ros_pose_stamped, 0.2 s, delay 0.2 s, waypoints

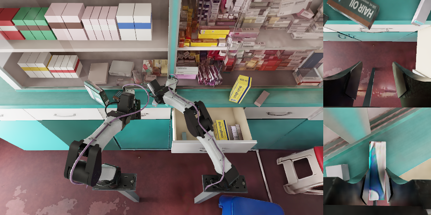R 501 -8 225, 67 -39 -63, -48 -88 3, 29. L 337 209 309, 70 2 -72, 3 -100 -1, 65. Camera -165 26 1185, 53 2 -85, 2 -100 -1
right_pose: {position: {x: 0.5010, y: -0.0080, z: 0.2251}, orientation: {x: 0.877, y: -0.218, z: 0.412, w: 0.120}}
right_gripper: {position: 0.0293}
left_pose: {position: {x: 0.3371, y: 0.2093, z: 0.3094}, orientation: {x: -0.927, y: -0.010, z: -0.376, w: 0.008}}
left_gripper: {position: 0.0648}

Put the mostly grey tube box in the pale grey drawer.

right_pose: {position: {x: 0.4863, y: -0.0137, z: 0.2661}, orientation: {x: 0.875, y: -0.221, z: 0.415, w: 0.117}}
right_gripper: {position: 0.0226}
left_pose: {position: {x: 0.3396, y: 0.2070, z: 0.3097}, orientation: {x: -0.928, y: -0.012, z: -0.373, w: 0.009}}
left_gripper: {position: 0.0651}
